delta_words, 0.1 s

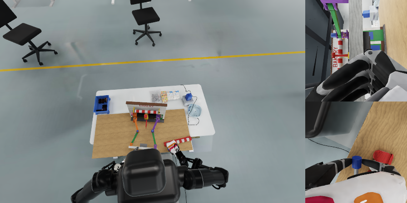R 143 1264 220, -14 99 -6, -50 -2 86, 14, tips -24 126 187, -26 164 194, -32 130 140, -50 131 137, -69 135 136. L -119 1181 221, 55 -11 83, -1 99 14, 22, tips 25 126 189, 26 170 194, 33 132 138, 50 134 137, 68 137 134. Camera 1314, 0 87 49, 100 0 0

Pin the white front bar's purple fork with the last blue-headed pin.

R left 2 up 10 tipnear 1 close 14t500500500 L right 0 tipaway 0 close 22t500500500i500500500
